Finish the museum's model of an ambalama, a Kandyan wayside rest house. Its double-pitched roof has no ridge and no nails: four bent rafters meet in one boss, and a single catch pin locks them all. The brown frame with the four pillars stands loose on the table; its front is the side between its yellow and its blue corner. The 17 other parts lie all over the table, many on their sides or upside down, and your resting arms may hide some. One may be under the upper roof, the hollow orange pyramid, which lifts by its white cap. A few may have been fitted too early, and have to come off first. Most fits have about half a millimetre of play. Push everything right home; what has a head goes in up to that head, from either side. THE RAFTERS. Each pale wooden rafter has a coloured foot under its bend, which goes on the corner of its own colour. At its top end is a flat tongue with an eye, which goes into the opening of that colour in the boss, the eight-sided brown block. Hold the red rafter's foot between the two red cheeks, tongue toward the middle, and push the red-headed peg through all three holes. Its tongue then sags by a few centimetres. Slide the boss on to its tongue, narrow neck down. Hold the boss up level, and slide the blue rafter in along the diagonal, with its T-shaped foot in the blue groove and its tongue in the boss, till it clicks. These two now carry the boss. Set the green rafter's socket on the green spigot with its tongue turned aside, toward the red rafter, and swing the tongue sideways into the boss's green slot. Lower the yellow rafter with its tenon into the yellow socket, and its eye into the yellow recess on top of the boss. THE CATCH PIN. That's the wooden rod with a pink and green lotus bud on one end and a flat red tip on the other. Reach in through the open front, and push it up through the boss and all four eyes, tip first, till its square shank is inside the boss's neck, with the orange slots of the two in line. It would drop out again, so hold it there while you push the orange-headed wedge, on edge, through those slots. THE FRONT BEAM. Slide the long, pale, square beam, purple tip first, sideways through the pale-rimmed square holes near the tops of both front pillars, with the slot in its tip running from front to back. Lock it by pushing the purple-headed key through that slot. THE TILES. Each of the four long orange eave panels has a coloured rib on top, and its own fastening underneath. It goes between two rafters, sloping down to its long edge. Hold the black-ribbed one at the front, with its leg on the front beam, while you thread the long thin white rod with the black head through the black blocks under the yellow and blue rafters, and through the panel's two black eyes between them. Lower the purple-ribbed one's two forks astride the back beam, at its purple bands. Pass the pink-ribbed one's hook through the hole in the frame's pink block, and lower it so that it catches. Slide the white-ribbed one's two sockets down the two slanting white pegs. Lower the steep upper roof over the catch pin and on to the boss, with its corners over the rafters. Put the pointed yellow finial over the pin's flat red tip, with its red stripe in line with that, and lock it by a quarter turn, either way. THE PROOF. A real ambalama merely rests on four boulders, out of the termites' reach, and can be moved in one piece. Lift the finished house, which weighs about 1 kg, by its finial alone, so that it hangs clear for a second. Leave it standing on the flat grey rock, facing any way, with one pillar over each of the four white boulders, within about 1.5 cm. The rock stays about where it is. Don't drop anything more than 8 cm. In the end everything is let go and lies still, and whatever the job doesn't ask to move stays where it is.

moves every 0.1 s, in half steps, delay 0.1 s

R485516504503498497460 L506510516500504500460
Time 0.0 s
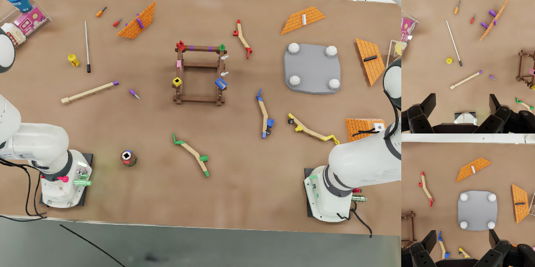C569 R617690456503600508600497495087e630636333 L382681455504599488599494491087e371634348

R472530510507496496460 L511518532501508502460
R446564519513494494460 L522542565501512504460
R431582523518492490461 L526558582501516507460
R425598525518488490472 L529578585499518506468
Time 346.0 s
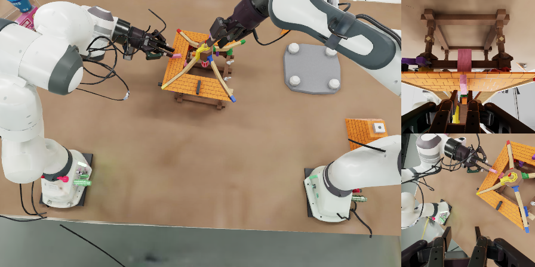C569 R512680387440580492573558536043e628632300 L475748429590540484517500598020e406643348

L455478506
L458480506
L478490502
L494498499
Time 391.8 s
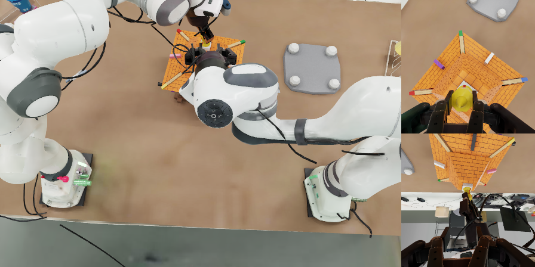C569 R509680386502554584400501501047e625632301 L509718422523596512542501409034e403638336

L498502501498538501490
L500502503498538501490
L503502503498538501490
L503502503500538500490
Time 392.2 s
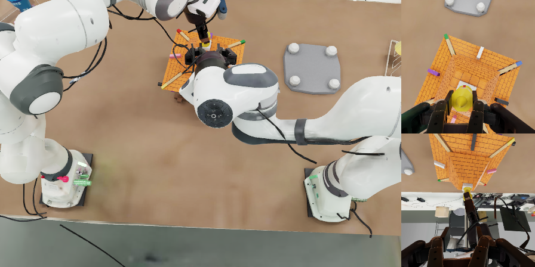C569 R509680386502554584400501501047e625632301 L508718422525597506518501402034e403638338

L503502503500536500490
L501502504500536500490
L500502503500538500490
L501502504500522500490
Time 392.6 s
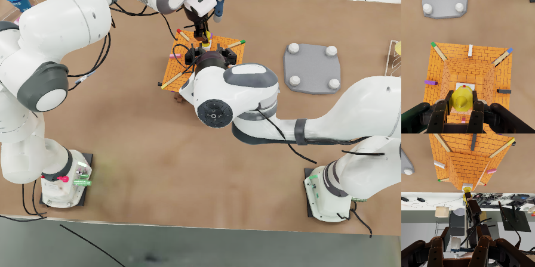C569 R509680386502554584400501501047e625632301 L508718422526597498486502401034e405640340

L501502504e512506498
L501502504
hold
hold
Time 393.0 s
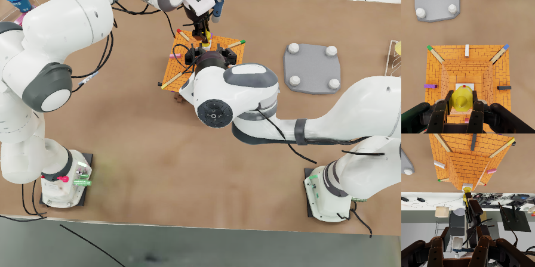C569 R509680386502554584400501501047e625632301 L508718422526597496481501402034e406640340

hold
hold
hold
hold
L500502503500500500514
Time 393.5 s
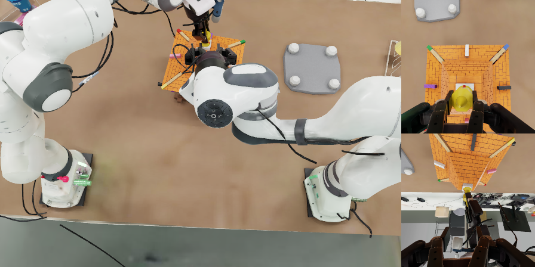C569 R509680386502554584400501501047e625632301 L508718422526597496481501402034e406641340

L500502503500500500511
L500502503500500500511
L502500499500500500505
L503496495
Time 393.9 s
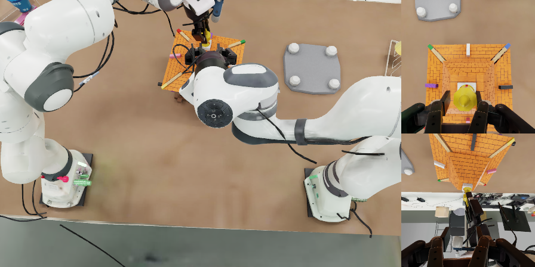C569 R509680386502554584400501501047e625632301 L508718423526597496481501402045e407641340

L499498496
L497500497
L497500497
L499500496
L499500496
hold
L496488498
L493476501
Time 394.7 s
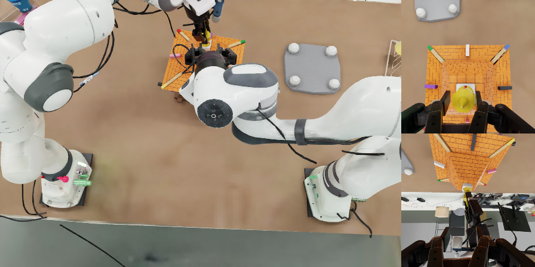C569 R509680386502554584400501501047e625632301 L509718422526596496481501402045e406641340

L488464502
L487462503
L487456503
L487452503
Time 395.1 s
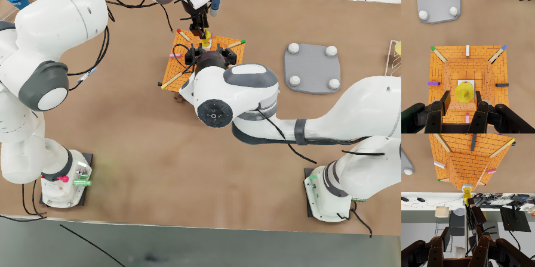C569 R509680386502554584400501501047e625632301 L507710423526596496481501402045e404639340

L486450501
L487456503
L493478501
L498496501
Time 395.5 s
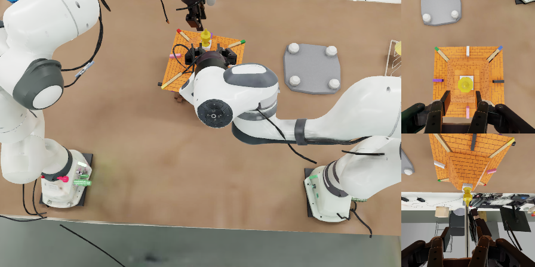C569 R509680386502554584400501501047e625632301 L504701423526596496481501402045e402638340

L500504500
hold
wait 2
R517496504495508504506 L487492506499496498500
R530492509492514509506 L472484510496492498500
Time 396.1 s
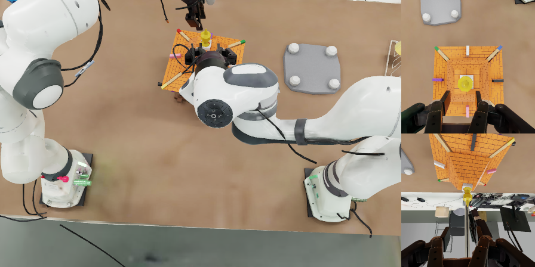C569 R509680386502554584400501502048e625632300 L504701423526596496481501402045e401638340

R558484517484526518505 L436474519492484496500
R576482520480534526500 L413468523488478495500
R576484523476536527500 L390478521485474491500
R562490522476536527500 L383490516484470490500
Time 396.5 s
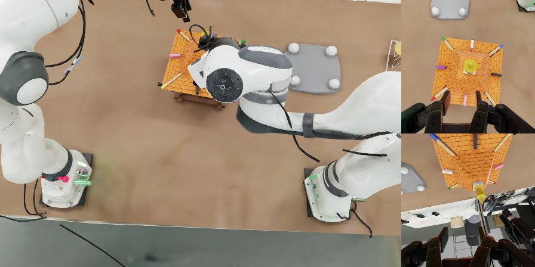C569 R522677391510564576404487524053e628632299 L489695428530595494495495400045e391635340

R549496525476538527500 L383500506485468489500
R542496525477538529500 L383498500487468487500
R532504526477538529500 L384498484488468489500
R524508527476536527500 L383502480490466490500
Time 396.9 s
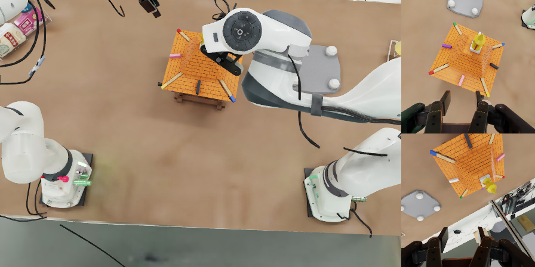C569 R532676396514579560420474553054e629632300 L464694429540591491519483403045e368631336

R513512528476536527500 L387506466491466492500
R509514529477538529500 L389510459492466494500
R499518530477538529500 L394518450493464495500
R491522530476536527500 L397524444497462497500
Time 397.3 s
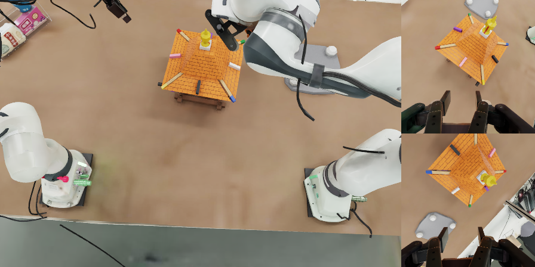C569 R536679403510590542445470578054e626632305 L440695422547588496542474413045e343635324

R478526533476536527500 L413528447499468498500
R473530533477538529500 L428528453500472500500
R463534533477538529500 L452522470498480501500
R458536534477536529500 L468516477500486500500
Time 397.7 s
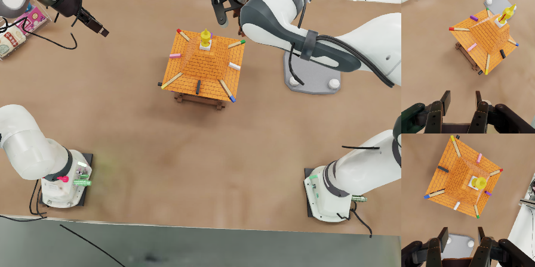C569 R531686410500597524476477594054e621633315 L422700412548588505560472425045e329642307

R445542537477536529500 L487506490500494500500
R438546538477536529500 L496502498
R439542532479532525500
R443536529484526521500
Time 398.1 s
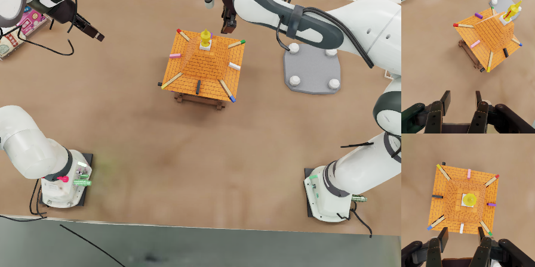C569 R520695418484598509507492599054e616635325 L419701410547588507563472428045e327644301

R457524520490518516500
R469518513493514511500
R487506506497506505500
R496498501
